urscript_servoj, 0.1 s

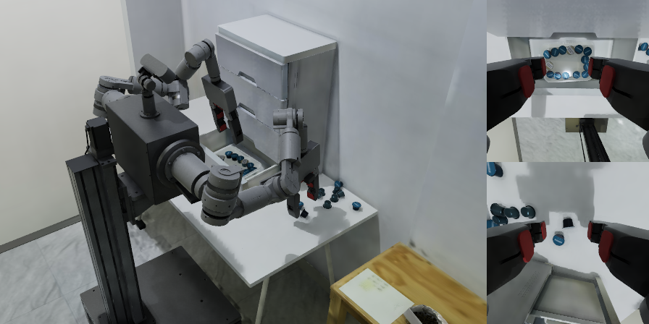R joints 164 -102 43 54 41 -108 -52, 544 -202 68, 14 2 -99, -97 -18 -15, 106. L joints -158 -95 139 -99 -51 132 -76, 470 229 232, 23 1 -97, -5 -100 -2, 106. Camera -550 -1267 1316, 49 67 -56, 81 -59 0
servoj([2.8667, -1.7866, 0.7537, 0.9432, 0.7086, -1.8815, -0.9148]) # right
rq_move(0) # right
servoj([-2.7657, -1.6610, 2.4232, -1.7300, -0.8937, 2.3064, -1.3262]) # left
rq_move(0) # left

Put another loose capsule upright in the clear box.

servoj([2.8293, -1.7788, 0.7402, 0.9525, 0.6934, -1.8516, -0.9166]) # right
rq_move(1) # right
servoj([-2.7596, -1.6628, 2.4262, -1.7424, -0.8952, 2.3077, -1.3298]) # left
